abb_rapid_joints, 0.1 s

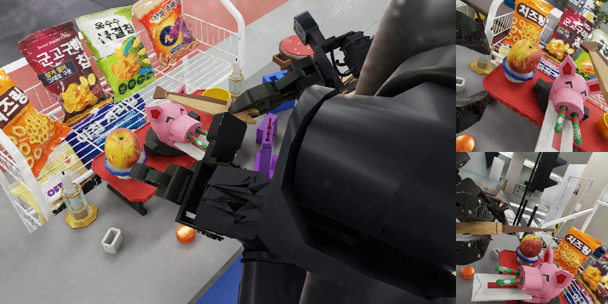R joints 24 -41 2 -137 -103 34 -12, 341 -42 242, 55 78 -29, 19 -45 -87, 18. L joints 7 37 -44 -147 -37 72 -13, 405 129 155, 82 -14 -56, -55 -50 -67, 59. Camera -13 426 726, 44 -55 -71, -78 -62 0
T_ROB_R: MoveAbsJ [24.3,-41.2,1.8,-137.2,-102.9,33.9,-12.3], vmax, fine, tool0;
T_ROB_R: g_MoveTo 18.1;
T_ROB_L: MoveAbsJ [6.7,36.7,-43.9,-146.6,-37.1,72.4,-12.8], vmax, fine, tool0;
T_ROB_L: g_MoveTo 59.4;

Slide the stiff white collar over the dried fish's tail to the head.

T_ROB_R: g_MoveTo 0.0;
T_ROB_L: MoveAbsJ [25.4,17.3,-24.9,-137.8,-25.5,55.3,5.4], vmax, fine, tool0;
T_ROB_L: g_MoveTo 60.0;
